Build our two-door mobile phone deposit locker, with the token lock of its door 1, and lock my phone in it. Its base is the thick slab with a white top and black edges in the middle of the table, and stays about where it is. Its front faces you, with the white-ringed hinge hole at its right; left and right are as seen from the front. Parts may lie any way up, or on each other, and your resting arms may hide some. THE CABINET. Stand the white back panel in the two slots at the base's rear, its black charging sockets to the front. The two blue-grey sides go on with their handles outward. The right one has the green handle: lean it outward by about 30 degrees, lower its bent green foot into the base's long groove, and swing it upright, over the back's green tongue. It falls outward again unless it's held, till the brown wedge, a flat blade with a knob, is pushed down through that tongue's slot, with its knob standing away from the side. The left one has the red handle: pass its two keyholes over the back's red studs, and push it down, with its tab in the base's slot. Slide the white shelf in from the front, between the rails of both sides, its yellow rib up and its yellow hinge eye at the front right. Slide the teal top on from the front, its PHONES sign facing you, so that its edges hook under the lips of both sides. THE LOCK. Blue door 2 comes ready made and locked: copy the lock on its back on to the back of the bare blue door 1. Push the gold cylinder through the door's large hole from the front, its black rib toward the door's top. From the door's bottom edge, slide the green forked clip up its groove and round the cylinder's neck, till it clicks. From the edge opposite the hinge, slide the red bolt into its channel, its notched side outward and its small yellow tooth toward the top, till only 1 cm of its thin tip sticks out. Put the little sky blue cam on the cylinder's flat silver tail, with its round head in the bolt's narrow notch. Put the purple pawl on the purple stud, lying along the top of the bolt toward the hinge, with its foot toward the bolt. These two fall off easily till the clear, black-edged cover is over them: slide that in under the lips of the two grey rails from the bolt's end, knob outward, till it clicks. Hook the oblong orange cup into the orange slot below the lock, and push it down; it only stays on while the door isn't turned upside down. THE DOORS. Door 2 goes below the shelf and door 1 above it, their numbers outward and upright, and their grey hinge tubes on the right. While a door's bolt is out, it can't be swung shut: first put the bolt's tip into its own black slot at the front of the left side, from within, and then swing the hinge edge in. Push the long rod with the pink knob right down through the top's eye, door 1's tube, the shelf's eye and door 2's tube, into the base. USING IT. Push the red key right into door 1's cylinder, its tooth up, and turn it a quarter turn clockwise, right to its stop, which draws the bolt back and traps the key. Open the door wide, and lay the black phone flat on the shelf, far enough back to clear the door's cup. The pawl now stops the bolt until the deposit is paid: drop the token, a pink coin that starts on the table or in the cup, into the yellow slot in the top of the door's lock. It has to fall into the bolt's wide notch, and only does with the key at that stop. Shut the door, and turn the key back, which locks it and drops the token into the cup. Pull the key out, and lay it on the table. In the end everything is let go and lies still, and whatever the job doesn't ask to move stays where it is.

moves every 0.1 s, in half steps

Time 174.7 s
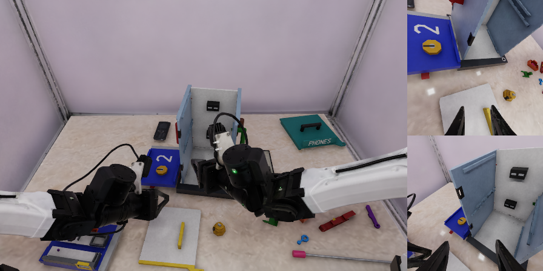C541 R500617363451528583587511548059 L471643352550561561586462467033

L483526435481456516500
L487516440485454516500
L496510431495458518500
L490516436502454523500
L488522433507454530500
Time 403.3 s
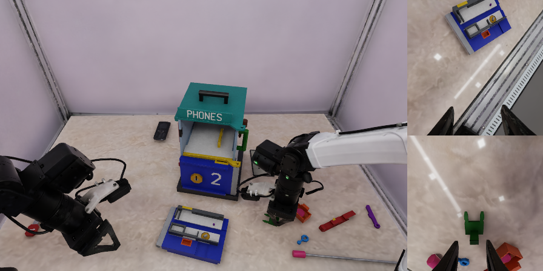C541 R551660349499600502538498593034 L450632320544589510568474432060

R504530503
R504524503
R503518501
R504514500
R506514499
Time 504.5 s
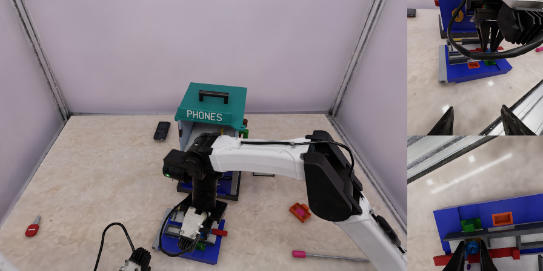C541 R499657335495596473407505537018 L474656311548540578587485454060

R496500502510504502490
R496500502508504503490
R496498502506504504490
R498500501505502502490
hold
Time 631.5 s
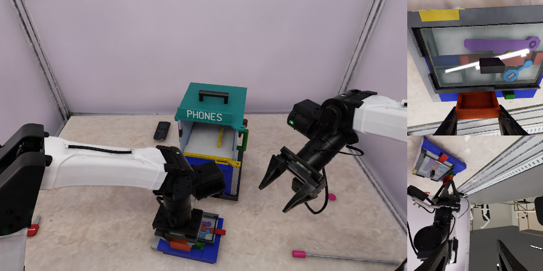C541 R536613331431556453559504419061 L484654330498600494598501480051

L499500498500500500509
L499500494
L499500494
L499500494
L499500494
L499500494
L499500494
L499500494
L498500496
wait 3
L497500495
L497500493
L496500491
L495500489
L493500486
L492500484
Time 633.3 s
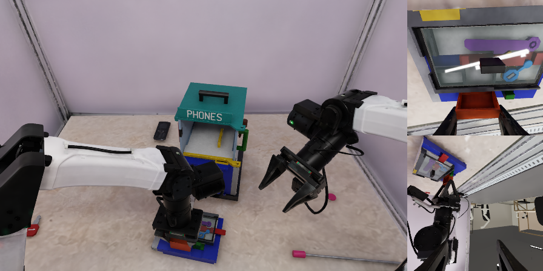C541 R536613331431556453559504419061 L484654330498600495598501480051

L493500481
L493500481
L493500481
L494500483
L494500483
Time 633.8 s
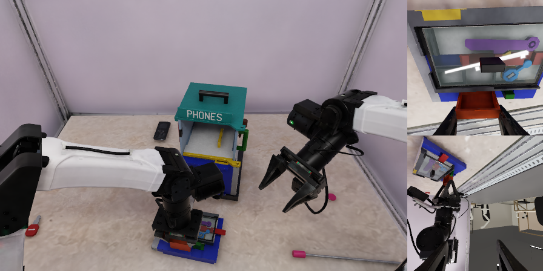C541 R536613331431556453559504419061 L484654330499600496598501481051

L494500483
L494500483
L494500483
L494500487
L496500491
L496500495
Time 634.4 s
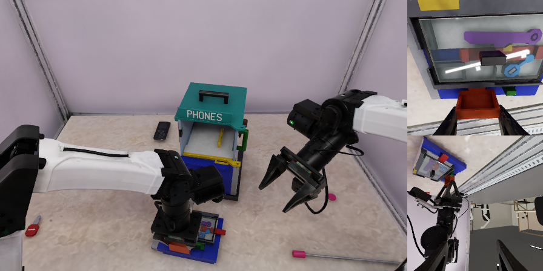C541 R536613331431556453559504419061 L483654328498600496598501480051

L497500495
L497500495
L496500497
L498500496
L498500496
L498500496
L496500497
L498500496
L498500496
L498500496
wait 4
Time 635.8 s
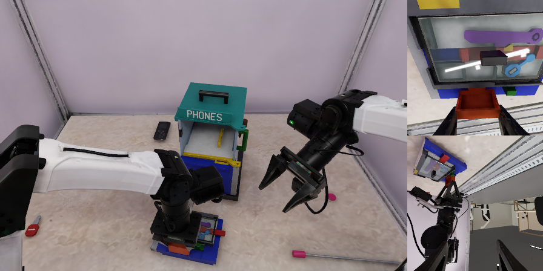C541 R536613331431556453559504419061 L483654327498600495598501480051

hold
hold
hold
L502500504
L500500504
L501500506503500501514
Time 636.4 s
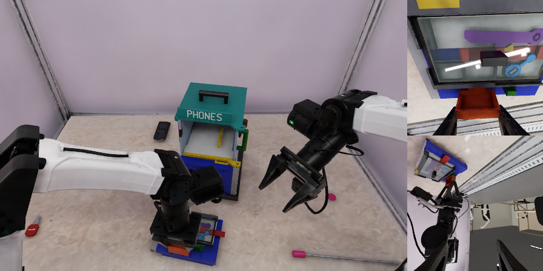C541 R536613331431556453559504419061 L483654327498600494598501480053

L503500505503500501508
L503500507504500500505
L512498512505500497500
L513498514506500495500
L513500514506498495500
L513498514505498496500
L510498511
L509498509
L509498509
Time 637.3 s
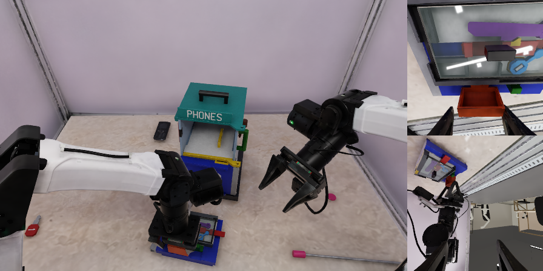C541 R536613331431556453559504419061 L482655326496600492598503480060

L509498509
L506498508
L503496507
L502498504
hold
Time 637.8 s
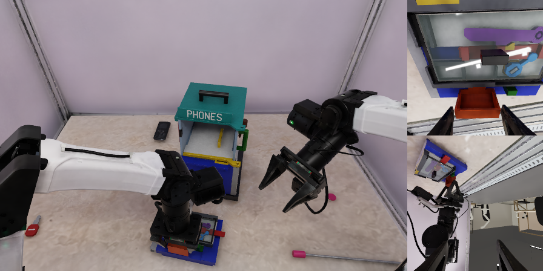C541 R536613331431556453559504419061 L483655327497600494598502480060

hold
hold
R496496495507494501531 L499490503502502499500
R492494493513488500531 L499482503
R488492488525476502520 L499470503
R486492484534468502500 L497460499
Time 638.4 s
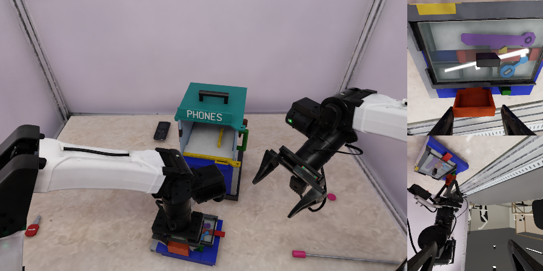C541 R534612331433557453562510422092 L484653328498600495598501480060

R489496481538462500500 L492440497
R492506479537458498500 L489424494500504500500
R496514482534460497500 L483406497501508493500
R499520483534460497500 L477394498504514485500
R502520486527466496500 L473402495504516485500
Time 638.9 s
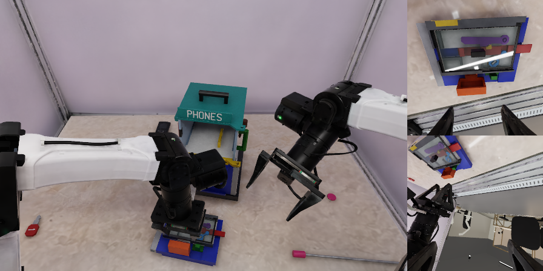C541 R532611327442566452577526442092 L485642328502600497598497478060

R501518488528468498500 L474396497505522478500
R500518491528466498500 L478396495508526474500
R501518493526470499500 L480410494506526475500
R500520491528466498500 L481402491509530472500
R500522491530464499500 L481398489509532467500
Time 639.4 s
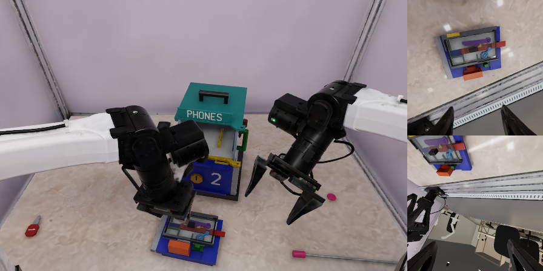C541 R532613325449572453585535461092 L482626330515599503593487466060

R501520493526468499500 L484418490507528472500
R500522496529466500500 L485412487511530466474
R501526497531462501500 L487410486514532465474
R499530498536456501500 L490406487519536460483
R497532499539454504500 L494404487522538457500
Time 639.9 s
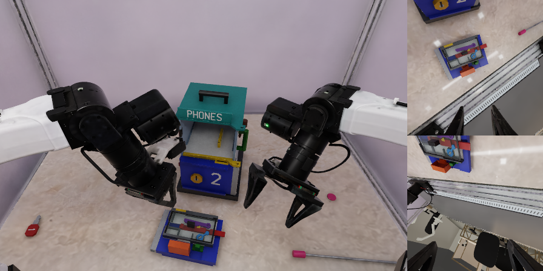C541 R531616323457578455590541485092 L479610329534594508583474452035

R495534504540452505500 L499410489525538455500
R493536508543452506500 L507420490526538457500
R490540511543452506500 L512430492528538456500
R488544512543452506500 L515432495531538457500
R487548515543452506500 L520432495532536456500
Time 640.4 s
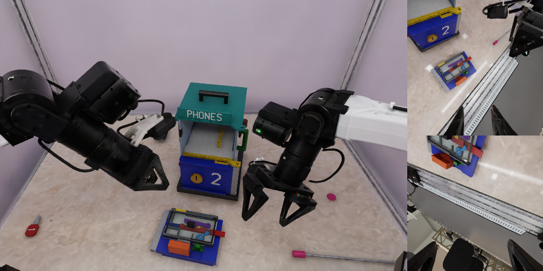C541 R530619322463585463587546519092 L479596329556582514567466434035

R488552517542452505500 L522428496536536454500
R489558519542452505500 L527426496538534454500
R487560519542454505500 L528426498541534454500
R484562523543454506500 L530424497542532454500
R481560525543454506500 L530424497545532455500
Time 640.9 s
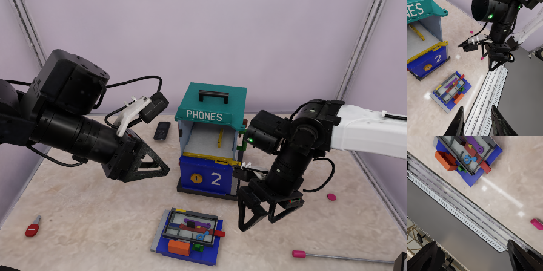C541 R528625324467590473575543550092 L481585330574564519549468419035

R475558527544454508500 L528424498547530454500
R472558531544454510500 L527420496549528453500
R471560531544456510500 L525420497550528452500
R467560533547456511500 L523418493553526453500
R463558535547456511500 L521418492553526453500
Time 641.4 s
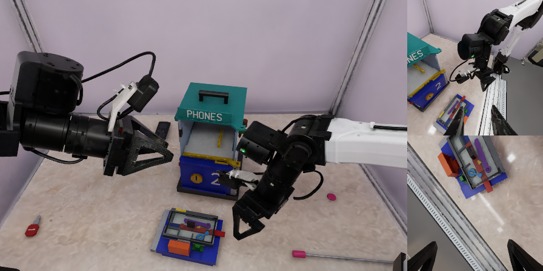C541 R523633327465592485557534575092 L485576330588542522533480408035

R461554538550458512500 L519416489556524454500
R458552542551460514500 L514418487556522454500
R456552543551460516500 L510418484558520453500
R452548544551462516500 L504420480558520453500
R449546546554464517500 L501420478560518454500
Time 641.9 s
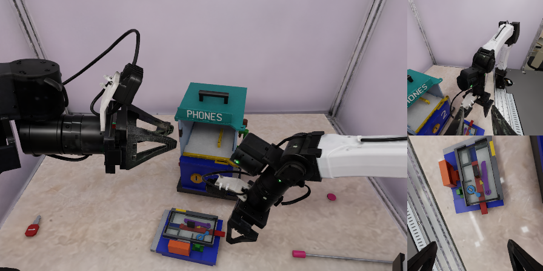C541 R517640332459591499535517592092 L487567330596517522522498402035

R447546543550468516500 L494420474560516454500
R448548540544474515500 L491422471560516454500
R452550534534482511500 L487428467558514455500
R458548528525488506500 L486436465554512459500
R465544521517494503500 L483444464547510465500
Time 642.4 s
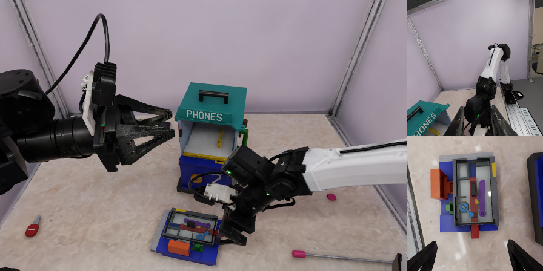C541 R510647337452587509523503597092 L487558327598492518519519404035

R475532514512496503500 L485454467537510471500
R485522509510498502500 L483460468535508475500
R492516506510498502500 L483468468533508476500
R495516504509498500500 L483474468534508478500
R499518503506498499500 L481476469532508478500
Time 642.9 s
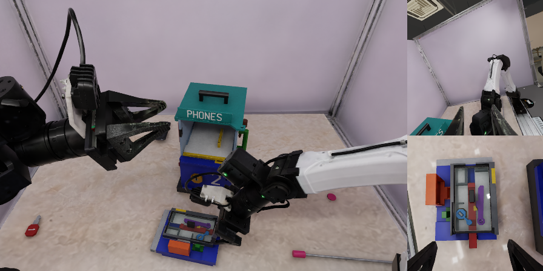C541 R508649338450586510522501598092 L485553325597479514520530407035

R499516503505500497500 L480476467532506478500
R499516503 L479476465530506479500
R498512501 L482482471525506484500
R501508502 L484486476520504486500
L489492481515504491500
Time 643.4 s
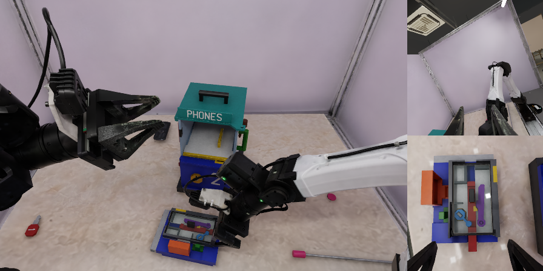C541 R508651338451587512521499598092 L484550323595470511522538410035

L492498482513504494500
L491500485511504495500
L492500484511504495500
L493500486509504496500
L495498489505502497500
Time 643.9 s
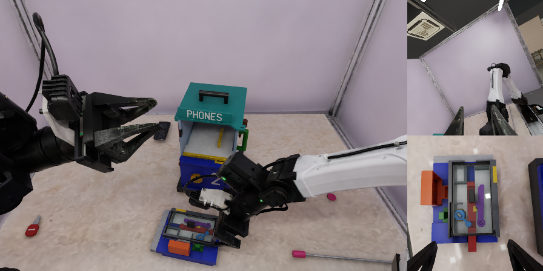C541 R508651338451586512521499598092 L483550321594468508522541411035

L497498495
hold
L503504501
L504506503
L503506501
L503506501
L503504501
L503504501
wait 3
R497510504
R495522504500498500500
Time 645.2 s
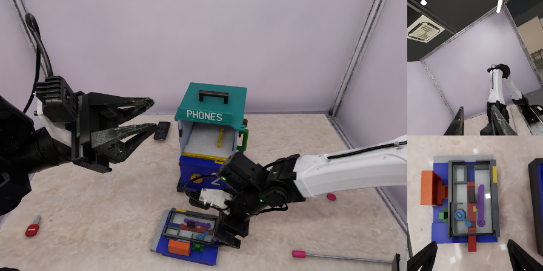C541 R508651338451587512521499598092 L482549320594467508522542412035

R494524505
R489524505
R487520506
R485516505
R485518505
